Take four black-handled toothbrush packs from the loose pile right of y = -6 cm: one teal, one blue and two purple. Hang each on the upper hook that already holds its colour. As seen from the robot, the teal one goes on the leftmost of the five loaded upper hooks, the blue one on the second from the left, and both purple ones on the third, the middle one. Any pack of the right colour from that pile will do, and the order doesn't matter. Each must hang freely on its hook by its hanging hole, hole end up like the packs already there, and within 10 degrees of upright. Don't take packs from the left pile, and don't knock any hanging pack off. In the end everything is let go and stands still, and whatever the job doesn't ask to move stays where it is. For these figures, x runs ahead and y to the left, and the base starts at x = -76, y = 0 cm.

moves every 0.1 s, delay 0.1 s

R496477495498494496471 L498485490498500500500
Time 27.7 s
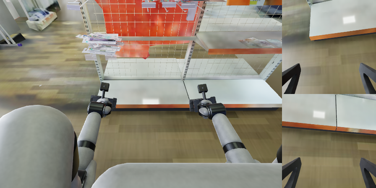C546 R587659382513565575598481500089e577606264 L449657384491565576598518497089e457606265

R493456490496488492471 L497470479496499499500
R491443490496485491483 L495459476497499499500
R493447487494486490500 L491463473496498500500
R492447487494486490500 L491467471495498500500
R492444489495485490500 L493465472495499500500
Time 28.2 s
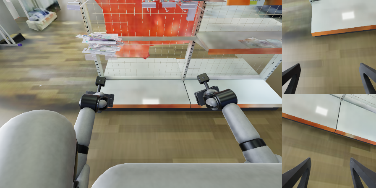C546 R583637378507569572593469521059e589600262 L448641374491569571599516497089e453607259

R493444489495485490500 L492463473496499500500
R493445488494485490500 L494462474496499500500
R493445488494486490500 L495464473495499499500
R493444488495486490500 L496463474495500499500
R493442488495486490500 L495461475496500499500
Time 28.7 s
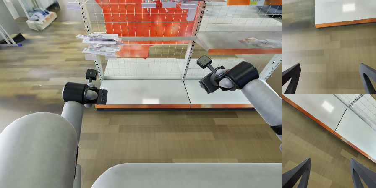C546 R577606372500575566577458549059e608579267 L445621359490577563599514498089e448605256

R494443488495486489500 L496459476497500499500
R494442489496486489500 L491458475500502501500
R497463492497492494500e513434500 L493470483499500502500
R500479499500497498500e505455498 L499489492495498501500
R500474495497495496500 L500483487497500499500
